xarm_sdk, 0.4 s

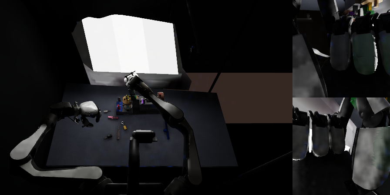R 568 69 173, -26 24 -94, -96 -13 23, 8, tips 30 90 67, 32 56 71, 19 75 5, 35 73 -7, 50 72 -24. L 345 287 175, -49 -51 -71, 72 -70 0, 23, tips 38 -102 66, 38 -54 68, 19 -76 8, 34 -74 -5, 46 -74 -24. Camera -130 -3 1137, 57 -1 -82, 0 -100 2
right.set_servo_cartesian([568.2, 69.1, 173.0, 166.3, 15.5, -85.7])
right.set_gripper_position(75)
right.move_thumb(29.5, 89.9, 67.4)
right.move_index(31.6, 55.5, 71.1)
right.move_middle(19.2, 75.4, 4.9)
right.move_ring(35.2, 73.0, -7.2)
right.move_little(49.7, 72.1, -24.0)
left.set_servo_cartesian([345.2, 286.7, 175.4, 179.8, 45.0, 45.7])
left.set_gripper_position(204)
left.move_thumb(38.4, -102.4, 65.9)
left.move_index(37.6, -54.0, 68.0)
left.move_middle(19.1, -75.9, 8.0)
left.move_ring(34.1, -73.5, -5.4)
left.move_little(45.8, -73.7, -24.1)

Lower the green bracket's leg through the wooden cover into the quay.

right.set_servo_cartesian([568.6, 71.2, 175.9, 166.2, 15.5, -85.8])
right.set_gripper_position(196)
right.move_thumb(29.5, 92.4, 68.1)
right.move_index(31.6, 55.4, 71.2)
left.set_servo_cartesian([345.1, 286.6, 175.3, 180.0, 45.0, 45.8])
left.set_gripper_position(257)
left.move_thumb(38.4, -102.2, 65.9)
left.move_index(37.5, -54.7, 67.7)
left.move_middle(19.2, -75.9, 8.1)
